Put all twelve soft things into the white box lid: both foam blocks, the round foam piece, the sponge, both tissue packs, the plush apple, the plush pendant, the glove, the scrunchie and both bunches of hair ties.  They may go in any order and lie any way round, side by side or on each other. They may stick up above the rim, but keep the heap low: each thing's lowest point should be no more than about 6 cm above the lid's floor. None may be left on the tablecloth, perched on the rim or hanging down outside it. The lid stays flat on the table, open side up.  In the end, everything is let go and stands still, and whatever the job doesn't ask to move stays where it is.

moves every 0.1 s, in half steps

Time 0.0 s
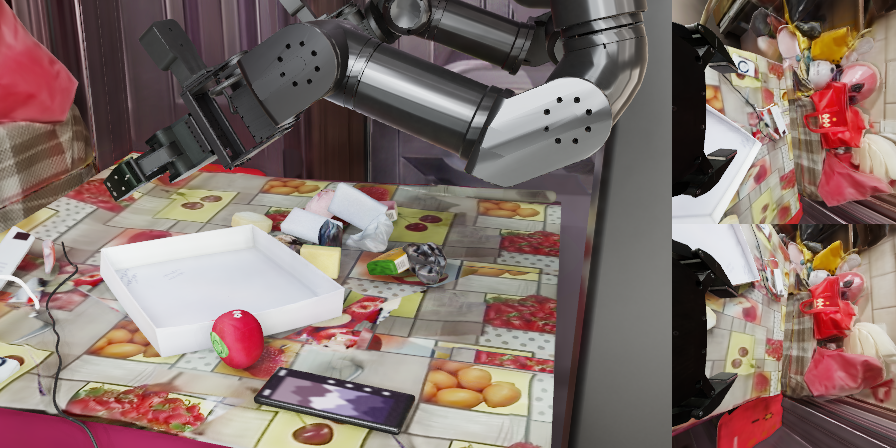C519 R463570604417555504507503600108e592538587 L438573499425558532540501592107e558539456

R526508480499500494460
R554514461500500490460
R583520433499498480460e557488498
R602528418499498471471e557486500
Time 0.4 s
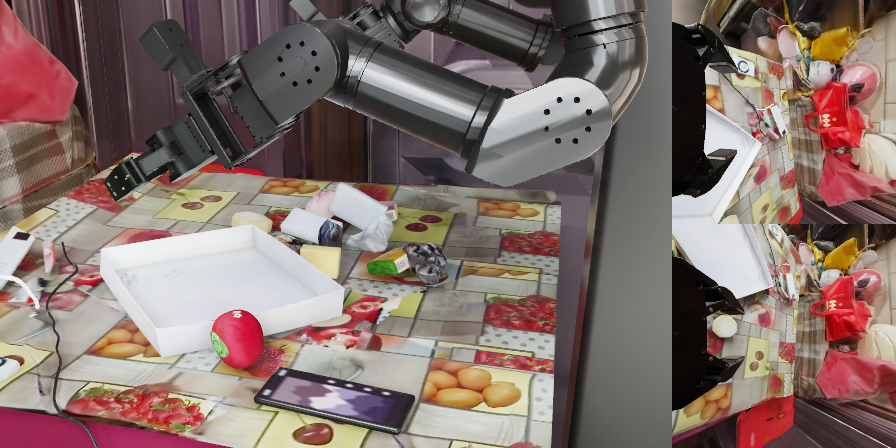C519 R475574595424565505508502600063e598537585 L438573499425558532540501592107e558539456

R607526413500496467484
R609526411498498463492
R607522413498498463500
R605522413496498465500e520492455
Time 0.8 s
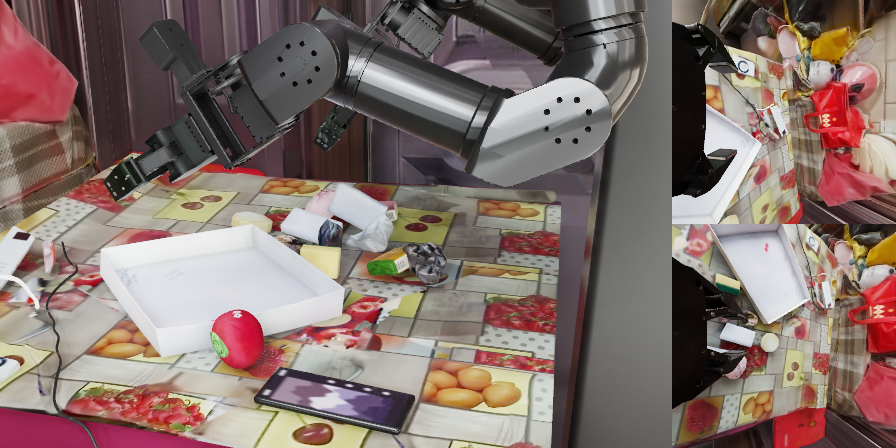C519 R497580579444583504508500600051e605535578 L438573499425558532540501592107e558539456

R595522419497500471500e527488460
R586518428498500477500
R569514441497498483500
R553512454498498489500
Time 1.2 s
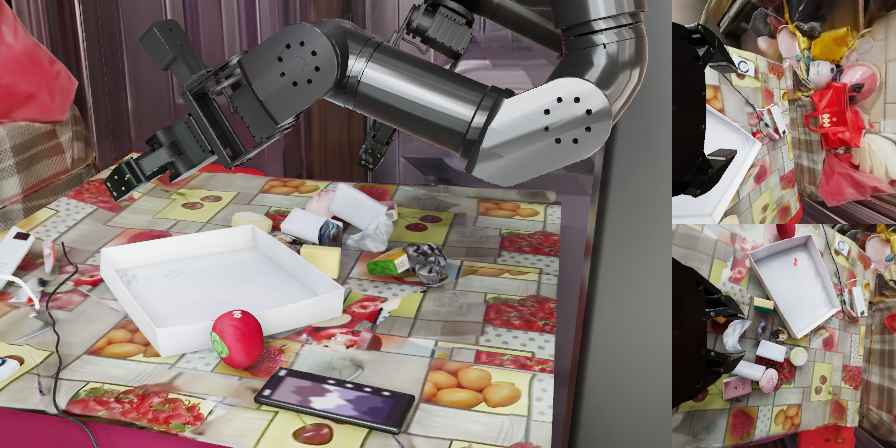C519 R513584566457590503507500600051e610532571 L438573499425558532540501592107e558539456

R526506478
R510500490
R498496500
R498496500
R498496500
hold
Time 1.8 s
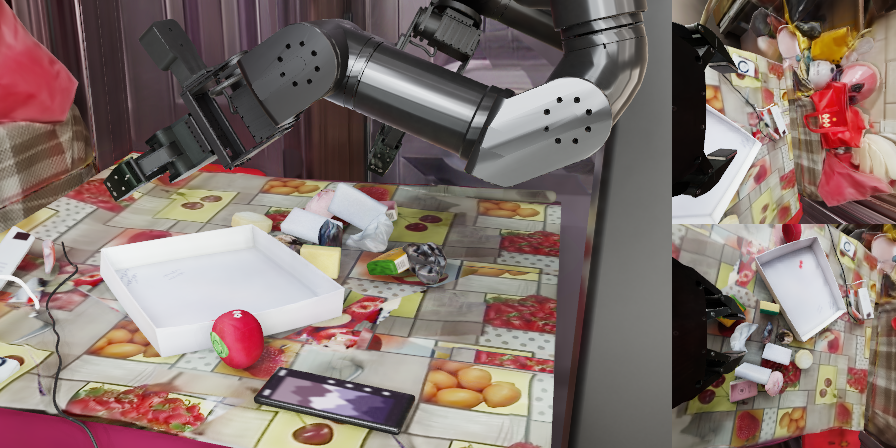C519 R516585564458591503507500600051e612531570 L438573499425558532540501592107e558539456

hold
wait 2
R500516533498508498500
R499532565499518494500
R502550596498528486500
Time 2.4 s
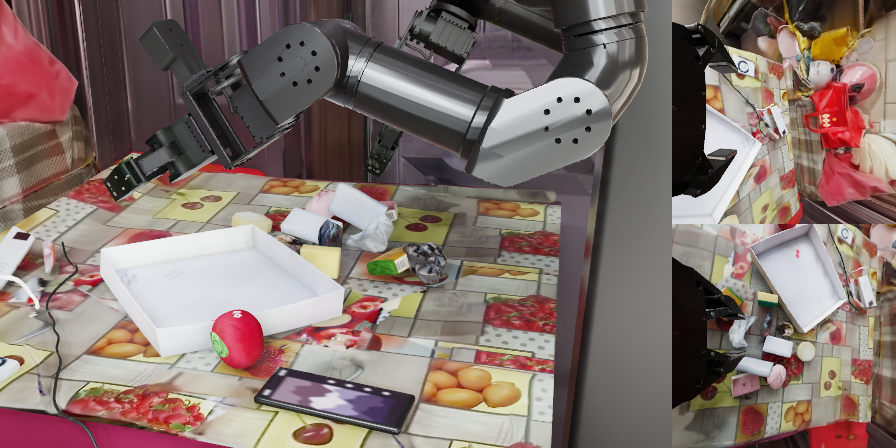C519 R515588571461592505515501599051e611532571 L438573499425558532540501592107e558539456

R498554605497534483500
R496550603500532486500
R498546583500524490500
R494544548499512494500
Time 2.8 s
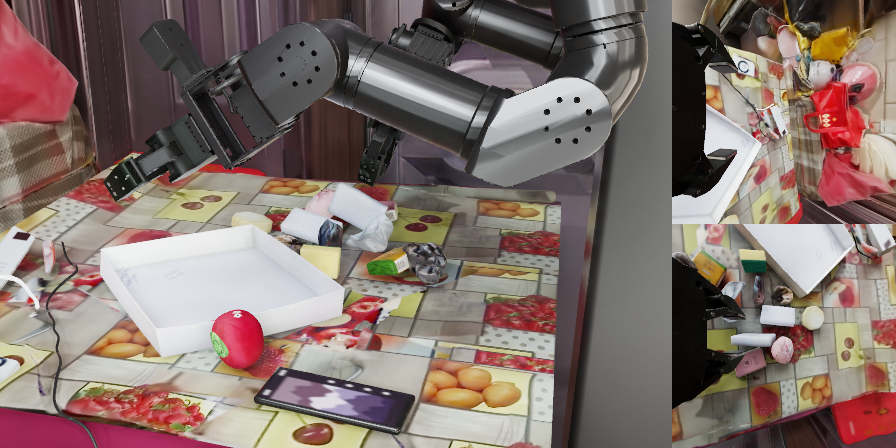C519 R515597588470595510533500594051e605535576 L438573499425558532540501592107e558539456

R490542525498506498500
R490544510e497502550
R491546507e498500557
R494548509
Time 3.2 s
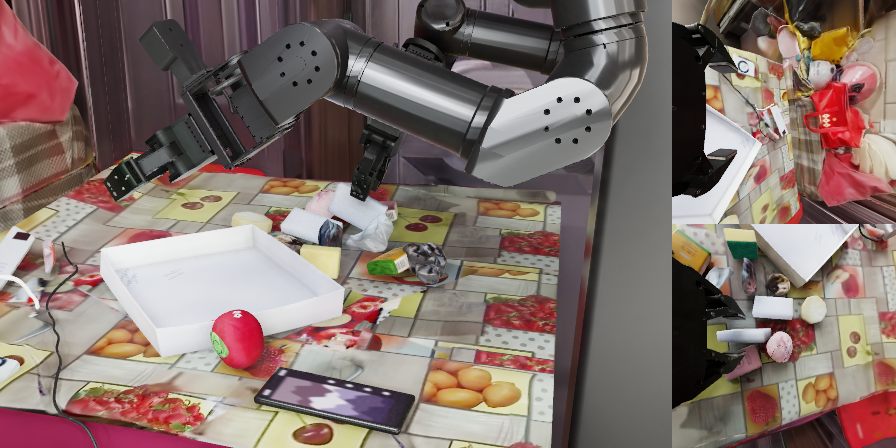C519 R512604591470595511535501594051e604535583 L438573499425558532540501592107e558539456

R491544505
R495532503500500498460
R497520504500500498460e495496542
R500510502500500498460e499496538
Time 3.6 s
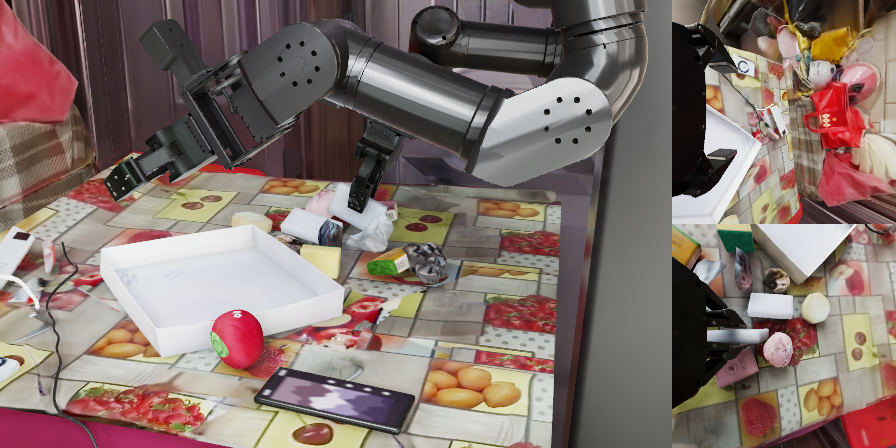C519 R511609591470595511535500594015e602535588 L438573499425558532540501592107e558539456

R505508507502498498478
R502504500500500500492
R504504501500500498493
R504504501500500498493
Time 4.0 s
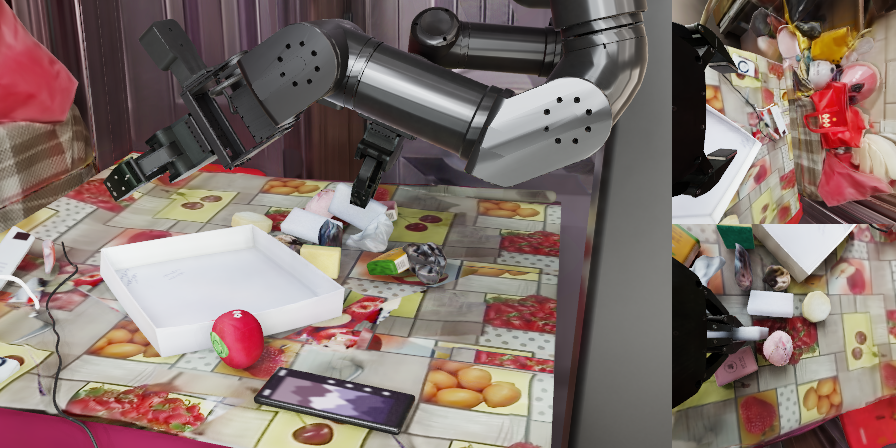C519 R511610591470595511535500594007e602535590 L438573499425558532540501592107e558539456

R502504500
R502504502
hold
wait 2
R498466500
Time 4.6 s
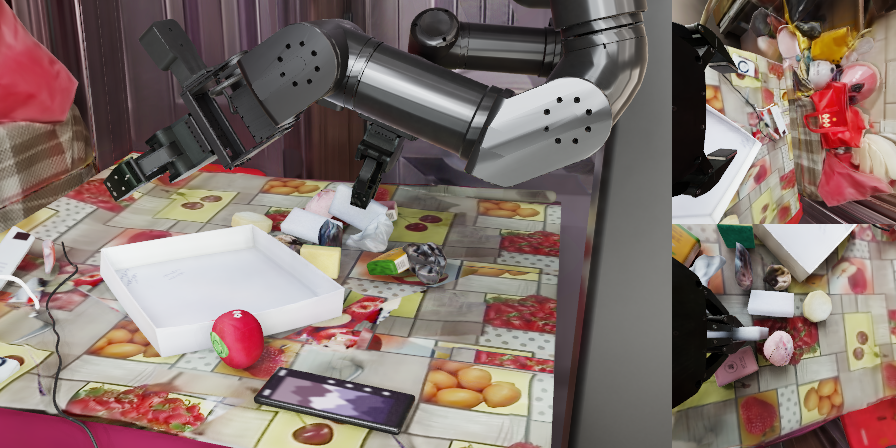C519 R512610591472595511534499594007e602535589 L438573499425558532540501592107e558539456

R496432497
R466396486499490506493
R445380476498482510493e446514495
R402418459499474516493e420514529
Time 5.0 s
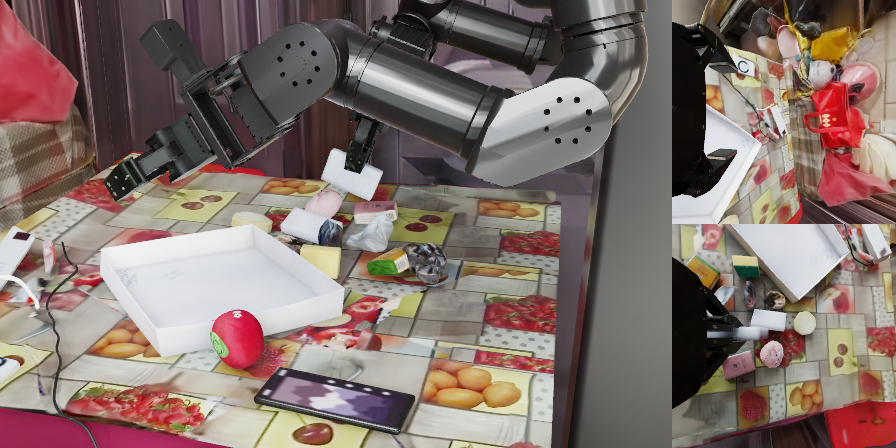C519 R505592587469595507526501597007e594537587 L438573499425558532540501592107e558539456

R378468444502468514493
R375492427502462513493
R373492425500458514493e386486573
R376494432502458514493e380472583
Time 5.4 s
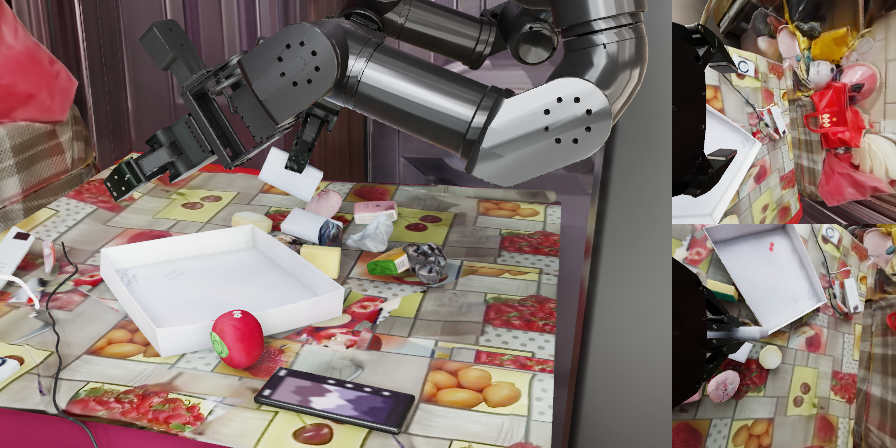C519 R484590574460592497503504600007e577537596 L438573499425558532540501592107e558539456

R375496436504456513493
R376494432504456513493
R374492431504460515493
R378492434502464514493
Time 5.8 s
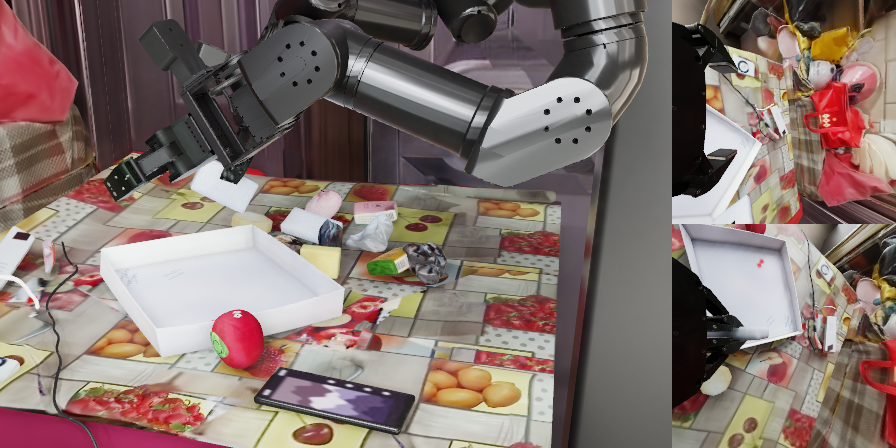C519 R456590558455587483470503595007e549528604 L438573499425558532540501592107e558539456

R381494435502466513493e381440485
R401510448505474509493
R422528460505482507493
R458544474502490502493
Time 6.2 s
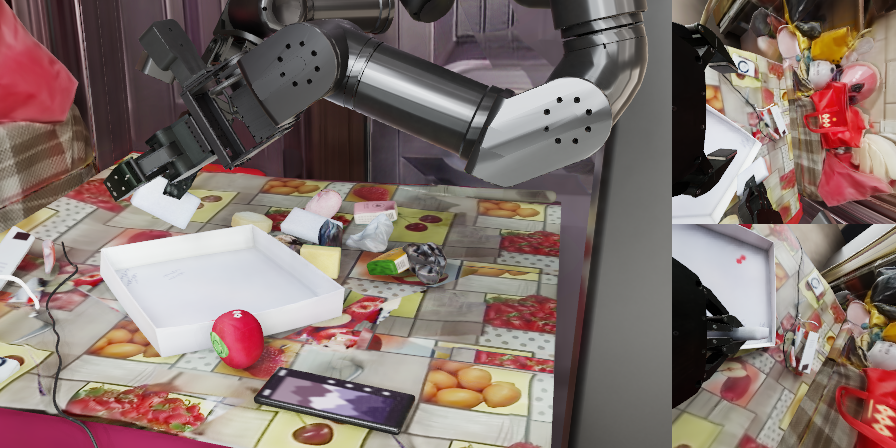C519 R439593548453585476456501590007e533520600 L438573499425558532540501592107e558539456

R480548486502494500493
R492548497
R495544495
R497536495500500500533
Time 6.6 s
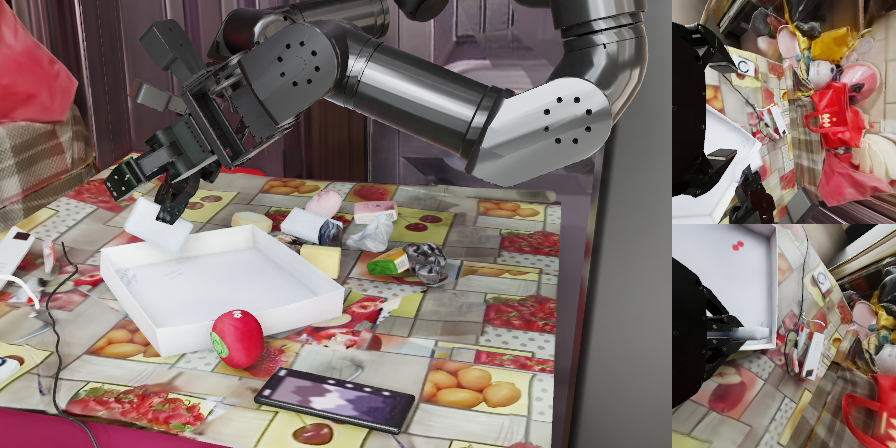C519 R436603547453585475454500589010e530519594 L438573499425558532540501592107e558539456

R499530496500500500533
R501514496502498500526e492494497
R503504496502498500508e493494505
R496498499
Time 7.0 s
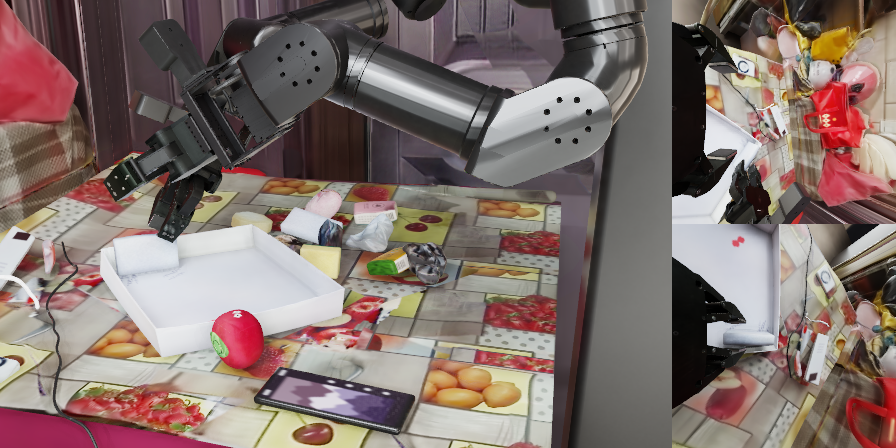C519 R436606546454585475453500588038e529518593 L438573499425558532540501592107e558539456

hold
hold
R499498496
R498498498
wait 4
R514470511
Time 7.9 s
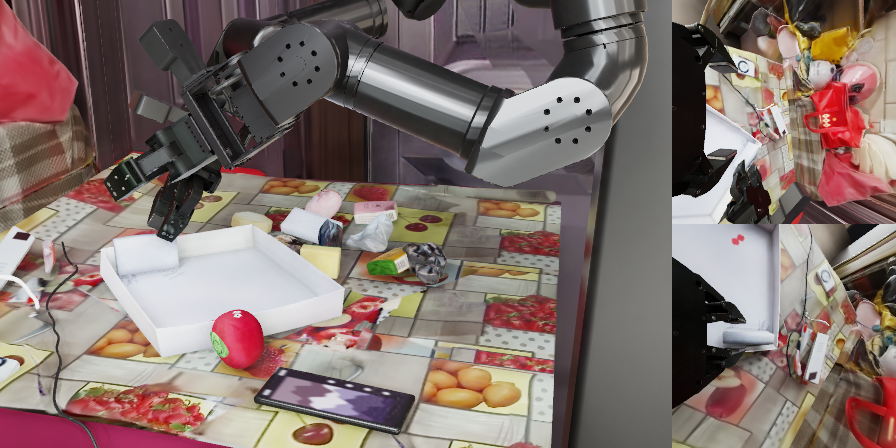C519 R437605547454585476453500588038e529518595 L438573499425558532540501592107e558539456

R526442523
R549434557500500498500
R568442585503498492500
R580466609506498487540
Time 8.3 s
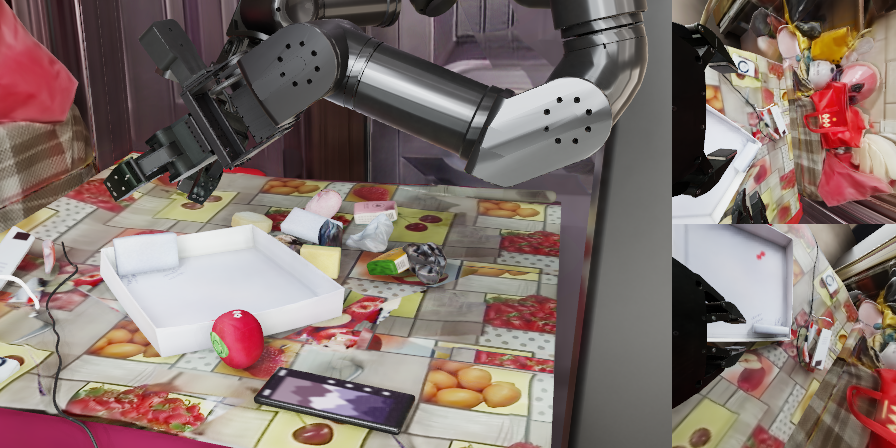C519 R446595557457587477453500588038e536518609 L438573499425558532540501592107e558539456

R578480611506496487540
R580504611509496485540
R580520611511496484521
R568548589509496483510
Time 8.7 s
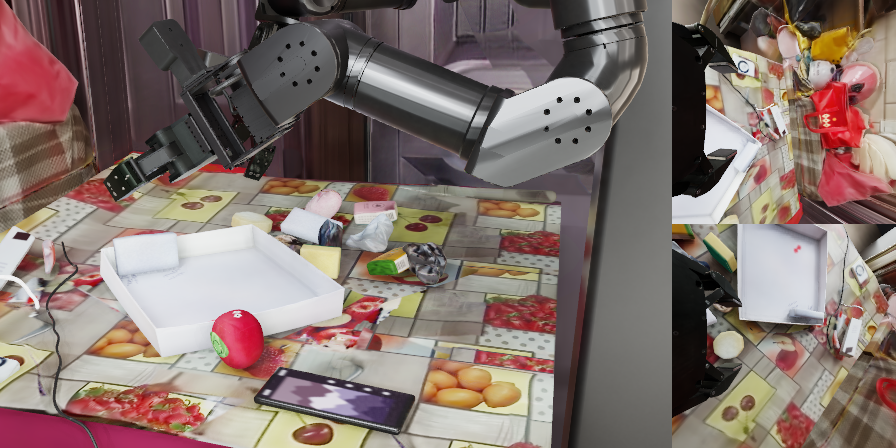C519 R461594580466592481451500587087e545514625 L438573499425558532540501592107e558539456

R555570570506496487500
R536574541506498491500
R522568526505500493500
R510538504
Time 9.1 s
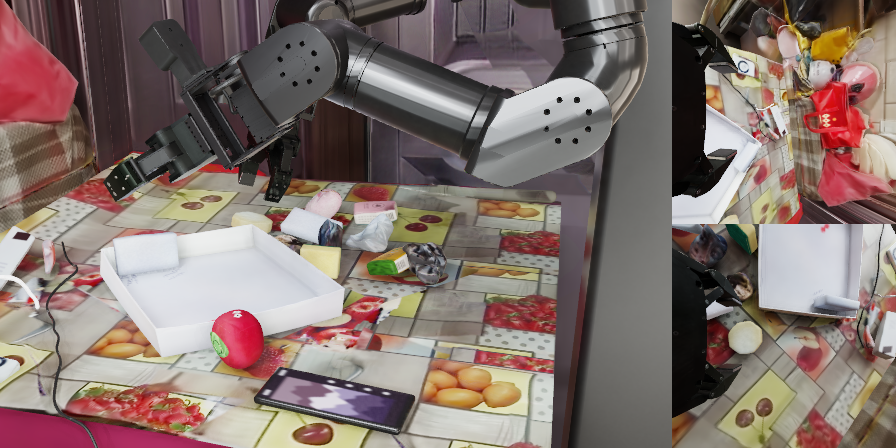C519 R468608589473595484448500586089e548514626 L438573499425558532540501592107e558539456

R508514501
R504502503
hold
Re505508495
Re505508495
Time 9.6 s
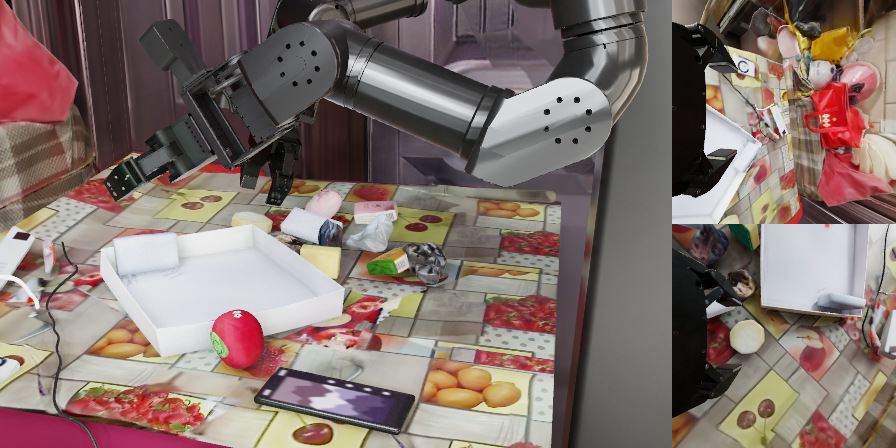C519 R469609590473595485449499586089e548515626 L438573499425558532540501592107e558539456

R503502496
R499500496
hold
hold
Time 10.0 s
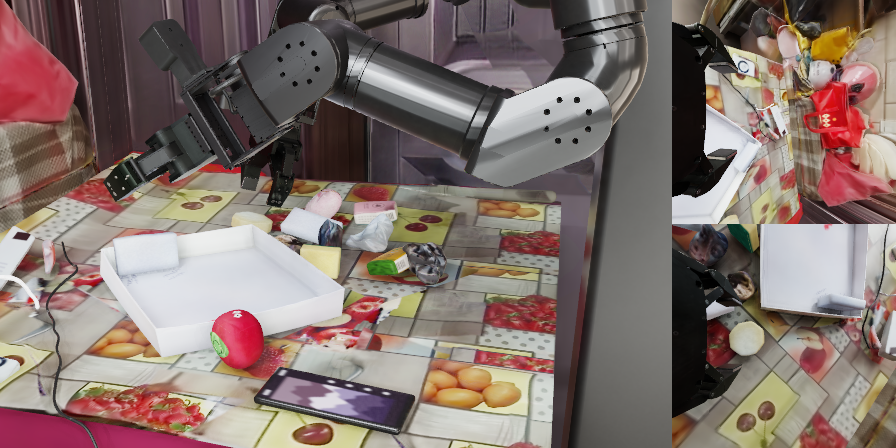C519 R469609589473595484449500586089e548515626 L438573499425558532540501592107e558539456

hold
hold
hold
hold
R494514501
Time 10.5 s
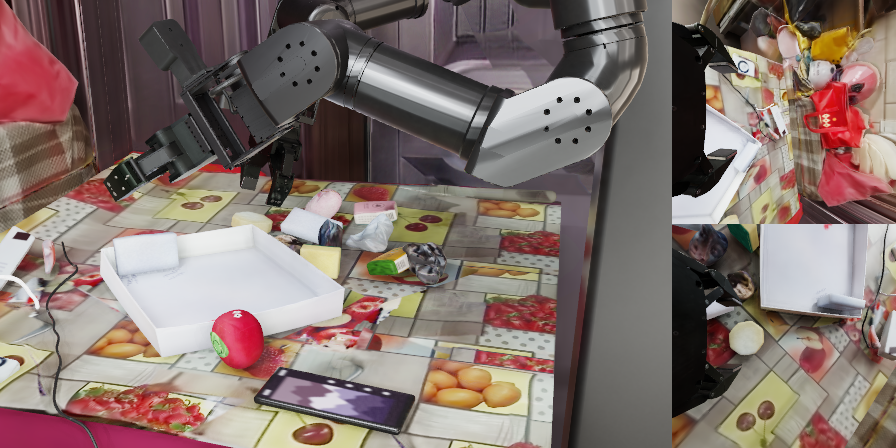C519 R468609589473595484449500586089e548515625 L438573499425558532540501592107e558539456

R486528502
R486534502
R487532502
R490530500
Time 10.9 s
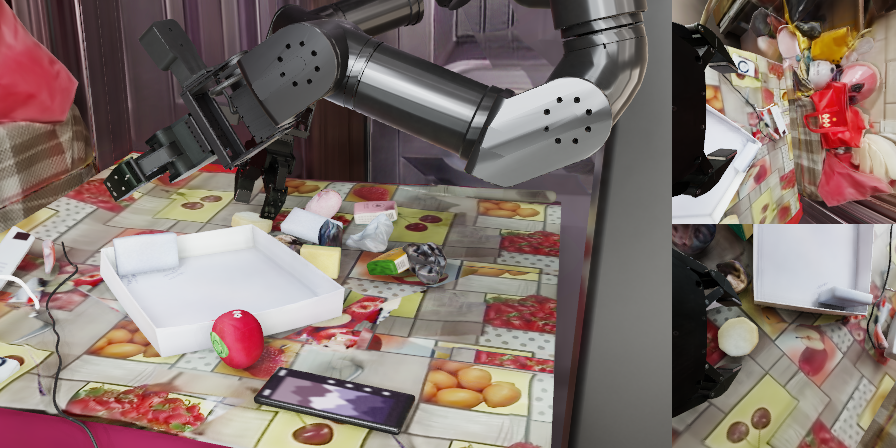C519 R466615588473595484449500586089e545517621 L438573499425558532540501592107e558539456

R492530499
R494522501500500500460
R496514501500500500460
R497508506502502500460
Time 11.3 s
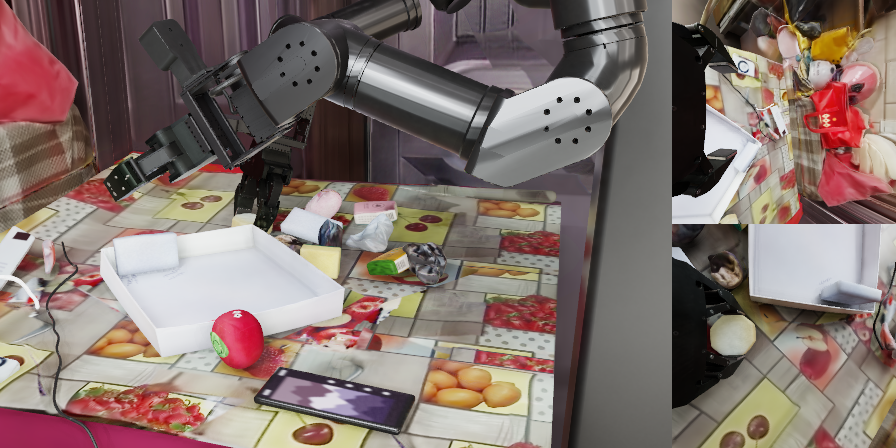C519 R465619588473595484449500586060e544518619 L438573499425558532540501592107e558539456

R497504504502500500460
R499502504500500500460
R499502504500500498460
R499500504502500498460
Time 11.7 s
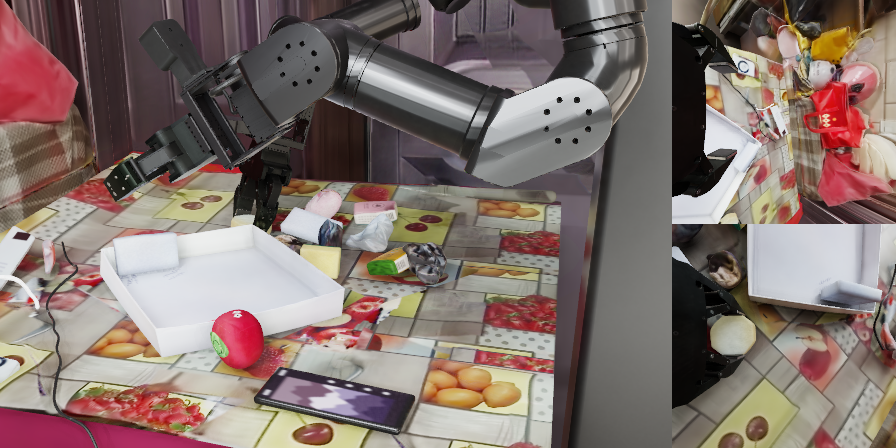C519 R465619588474595484448500586059e543518618 L438573499425558532540501592107e558539456

R499500506
hold
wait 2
R500466498
R501430492
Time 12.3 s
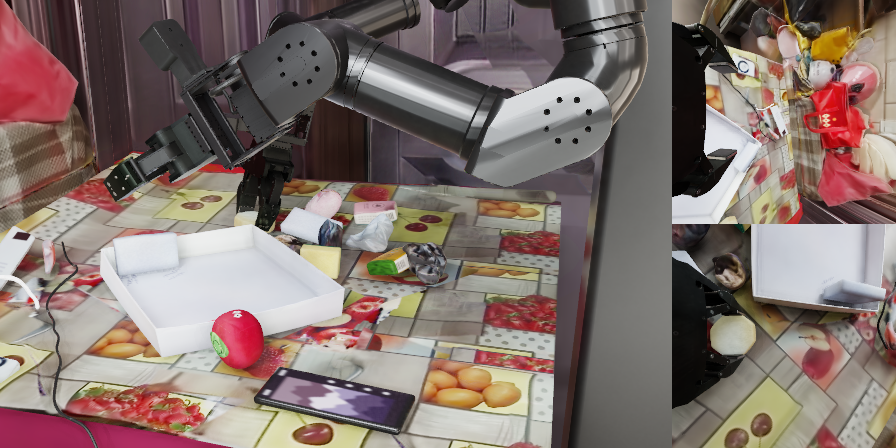C519 R466618589475596485449500586059e543517619 L438573499425558532540501592107e558539456

R493400448497502504490
R491394411497504504490
R496434371495502503490
R499474356495502503490
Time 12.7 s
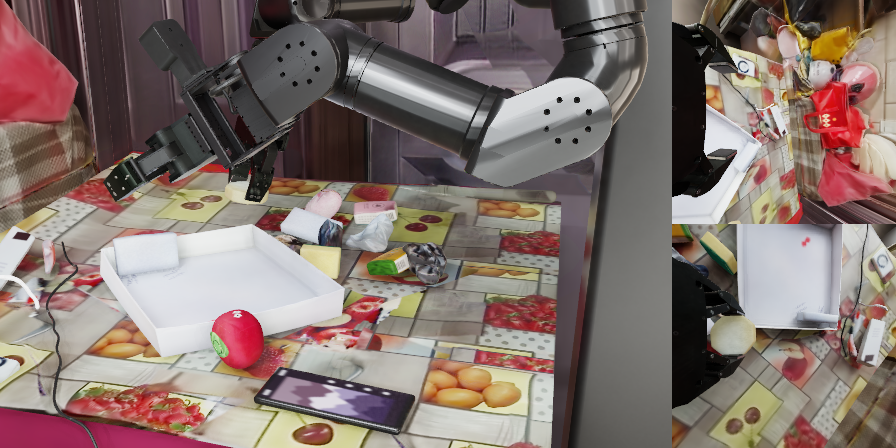C519 R464601576473595487452498588059e543518618 L438573499425558532540501592107e558539456

R509516370
R506538395496502499490
R506552442
R509552459
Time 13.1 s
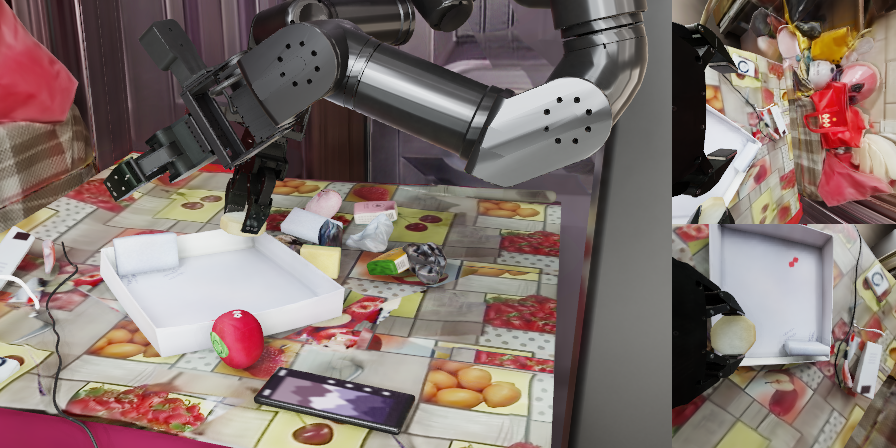C519 R465607554472595486453500588059e540524603 L438573499425558532540501592107e558539456

R505550481
R505546485
R503538492500502500522
R503532494500502500522
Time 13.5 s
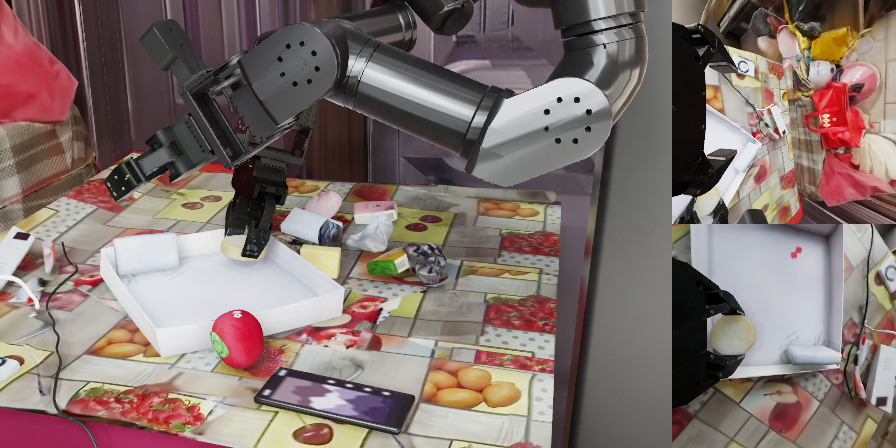C519 R465616552472595486454499589067e540525599 L438573499425558532540501592107e558539456

R505520497500500498519
R505508497500498498506e494496501
hold
hold
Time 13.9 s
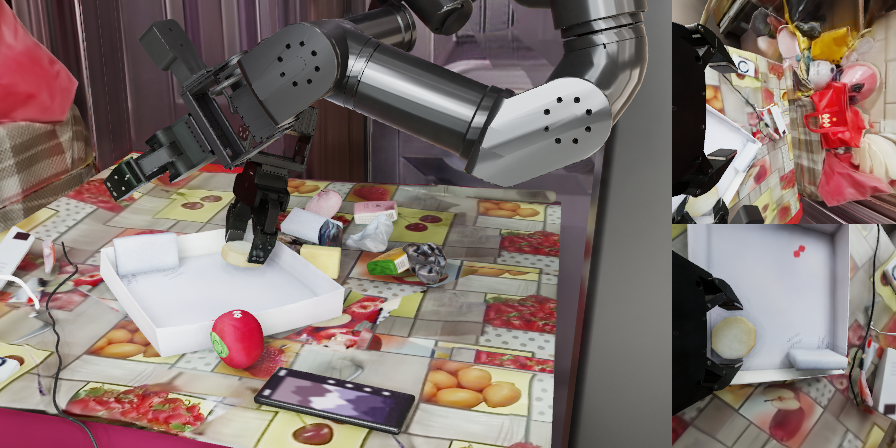C519 R466618551473595486453500588079e540525599 L438573499425558532540501592107e558539456

hold
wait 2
R509468508
R517436517
R539422543498480502500
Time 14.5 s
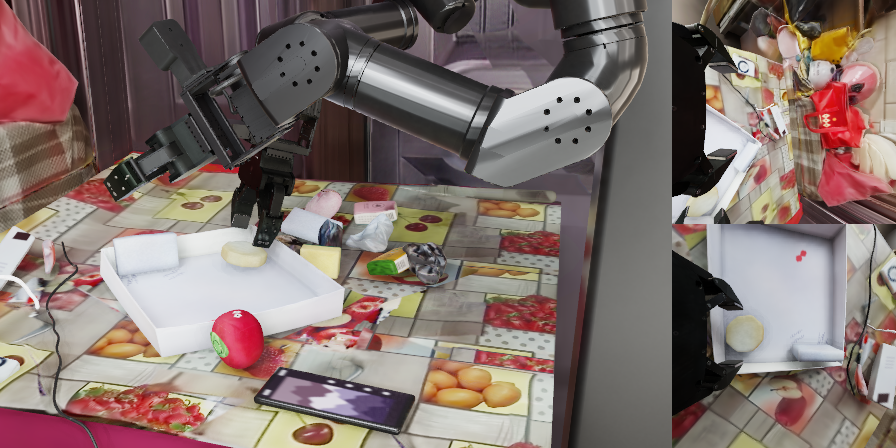C519 R468612554474596487453499588079e541525602 L438573499425558532540501592107e558539456

R561428568496460501500
R575460594502442502527
R575482594502432502527
R578510591502434500520
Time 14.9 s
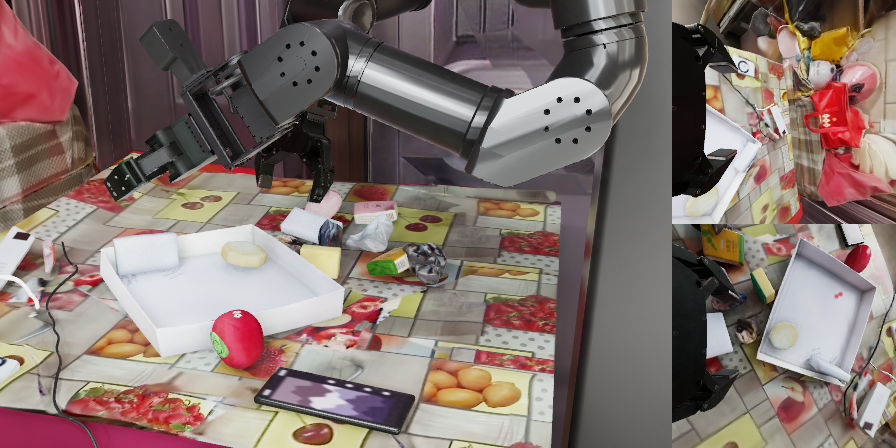C519 R483604572481595475421501561104e548511629 L438573499425558532540501592107e558539456

R570526587504442501505
R552542554502460498500
R532548526500476498500
R512530510500490500500
